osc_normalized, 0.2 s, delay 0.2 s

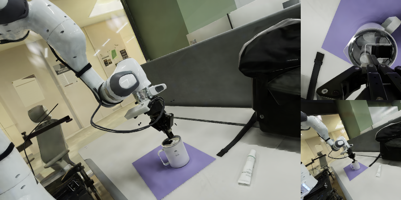R 514 -82 127, 6 -18 -98, -27 95 -19, 3. Camera 161 -682 447, 48 85 -22, 76 -52 -39

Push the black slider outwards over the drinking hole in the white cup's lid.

[0.034, -0.012, 0.128, 0.003, -0.004, 0.004, -0.43]
